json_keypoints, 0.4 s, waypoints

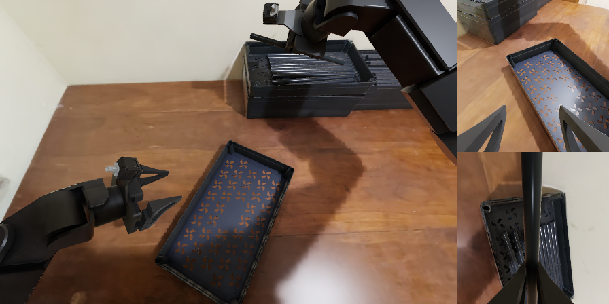R 671 -121 244, 55 21 -81, 84 -15 53, 10. L 363 145 148, 46 -73 -50, -85 -53 0, 60. Base. Camera 221 28 537, 49 0 -87, -1 -100 0
{"right": {"points": [605.4, -146.4, 341.0, 658.3, -118.7, 235.8, 683.6, -123.2, 251.7]}, "left": {"points": [307.9, 233.3, 208.2, 329.1, 124.2, 147.9, 396.8, 166.5, 148.0]}, "base": [0.0, 0.0, 0.000]}

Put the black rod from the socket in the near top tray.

{"right": {"points": [676.9, -197.6, 292.9, 730.4, -201.8, 185.1, 747.5, -201.3, 195.5]}, "left": {"points": [307.9, 233.3, 208.5, 328.9, 124.0, 148.2, 396.9, 166.5, 148.3]}}
